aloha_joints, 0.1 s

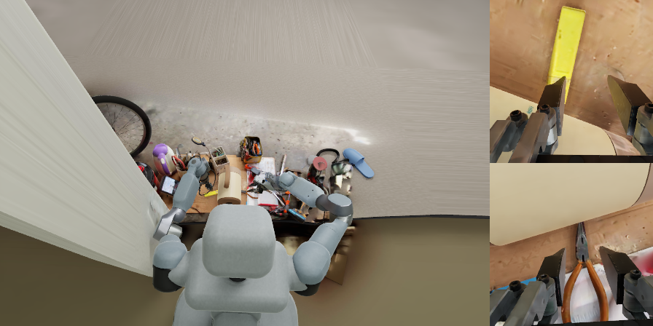R joints 1 54 -71 65 51 -3 -35, 545 -44 80, 16 69 -71, 97 -23 0, 32. L joints 29 -71 -7 -65 -128 -43 -83, 556 201 53, 8 -14 -99, 85 52 0, 38. Camera -110 -4 1421, 53 -1 -85, 3 -100 3
[0.511, -1.244, -0.131, -1.142, -2.228, -0.757, -1.452, 0.37, 0.026, 0.945, -1.241, 1.136, 0.881, -0.046, -0.612, 0.32]

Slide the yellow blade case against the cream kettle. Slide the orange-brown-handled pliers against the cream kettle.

[0.571, -1.281, -0.285, -1.178, -2.197, -0.649, -1.450, 0.37, 0.026, 0.945, -1.241, 1.136, 0.882, -0.046, -0.613, 0.32]
